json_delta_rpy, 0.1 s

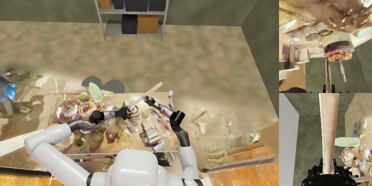R 508 -20 265, 53 85 2, 1 2 -100, 25. L 441 70 165, 35 -79 -50, 93 34 11, 14. Camera 28 -16 1189, 49 3 -87, 4 -100 -1

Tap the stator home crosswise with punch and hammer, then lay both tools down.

{"right": {"position": {"x": 0.1, "y": 0.4, "z": 0.4}, "grip": 0.00}, "left": {"position": {"x": -0.3, "y": -0.5, "z": -0.2}, "grip": 0.00}}
